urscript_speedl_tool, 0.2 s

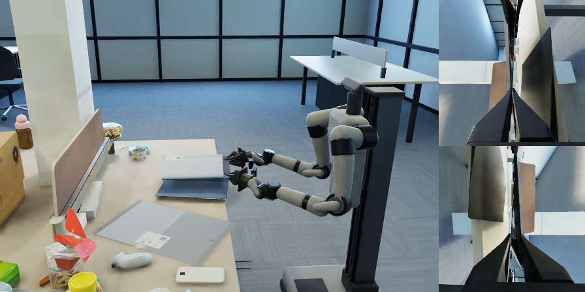R 36 760 1866, -90 1 -44, -1 -100 0, 17. L 37 761 1702, -79 0 61, 1 100 1, 3. Base. Camera 834, 0 34 94, 100 0 0

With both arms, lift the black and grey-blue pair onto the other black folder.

speedl(in_tool([0.000, 0.000, 0.000, 0.00, 0.00, 0.00]), a=5) # right
rq_move(255) # right
speedl(in_tool([0.000, 0.000, 0.000, 0.00, 0.00, 0.00]), a=5) # left
rq_move(255) # left
set_base([-0.001, 0.046, 0.00])
